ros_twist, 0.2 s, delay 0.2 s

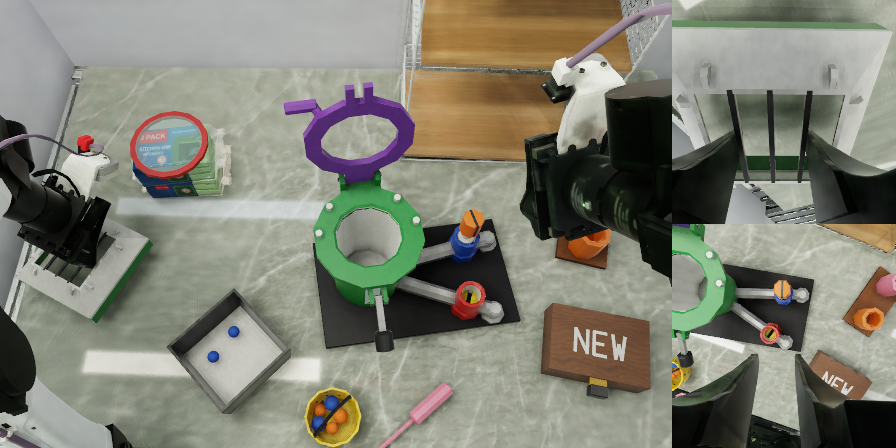R 299 -197 330, 65 24 -72, 34 -94 0, 30. L 320 432 83, 18 -10 -98, -41 -91 2, 50. Camera 6 -4 869, 43 5 -90, 5 -100 -3

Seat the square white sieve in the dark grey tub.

right_twist: {linear: {x: 0.000, y: 0.000, z: 0.000}, angular: {x: 0.00, y: 0.00, z: 0.00}}
right_gripper: {position: 0.030}
left_twist: {linear: {x: 0.002, y: -0.001, z: 0.005}, angular: {x: 0.03, y: -0.02, z: 0.00}}
left_gripper: {position: 0.008}
